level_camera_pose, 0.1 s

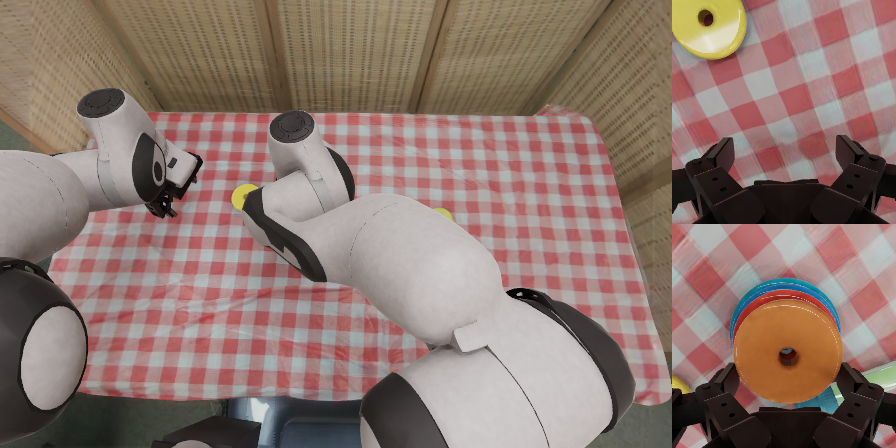R -63 802 342, 0 100 0, 75 0 -66, 83. L -348 787 369, 0 100 -1, -37 -1 -93, 85. Camera 861, 1 93 36, 100 -1 0
R484700335500600500575500434083 L413697342500600499463499407085

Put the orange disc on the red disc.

R484702336501600500575500434060
